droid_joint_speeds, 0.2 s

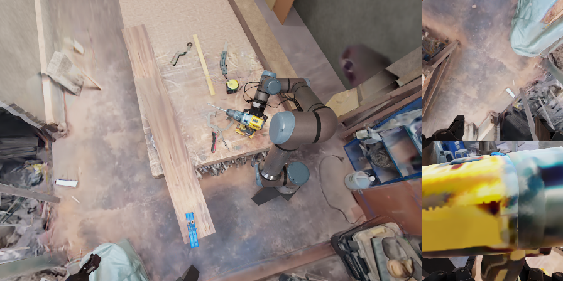R joints 44 -79 113 -78 -75 25, 344 -481 124, -31 68 -66, 95 29 -14, 55. L joints 72 -127 112 -102 -83 -16, 365 477 429, 47 -1 -88, 0 100 -2, 88. Camera 124 68 1397, 24 -25 -94, -71 -70 0

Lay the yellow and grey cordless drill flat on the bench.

[-0.06, -0.62, 0.47, -0.91, -0.33, 0.59, 0.84, 0.00, 0.00, 0.00, 0.00, 0.00, 0.00, 0.00]
